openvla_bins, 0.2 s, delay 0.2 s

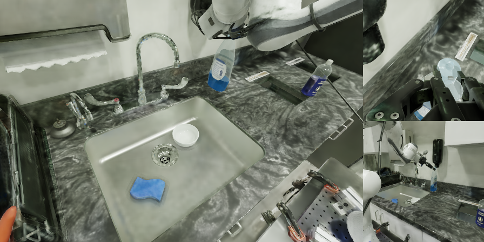R 181 -314 645, 26 -11 96, 93 30 -22, 23. Camera 492, 8 -71 -70

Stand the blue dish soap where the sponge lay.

126 135 137 128 126 127 0
